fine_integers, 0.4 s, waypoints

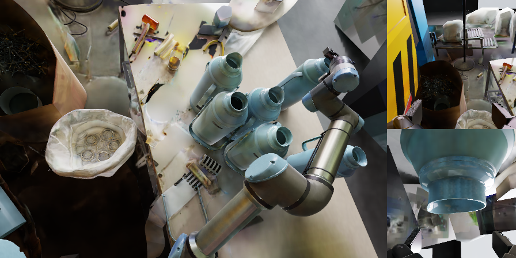R 834 -883 970, 68 -60 -41, 66 75 0, 87. L 265 240 1274, 81 20 -55, 17 -98 -10, 87. Camera 296 1 1579, 30 -29 -91, -8 -96 27
83357,-88328,97030,7149,18988,-4646,8720,26543,24022,127371,-26223,-1585,-13894,8706

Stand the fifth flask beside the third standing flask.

83357,-88328,92830,7393,19385,-4578,8760,26542,24021,127371,-26223,-1585,-13894,8709
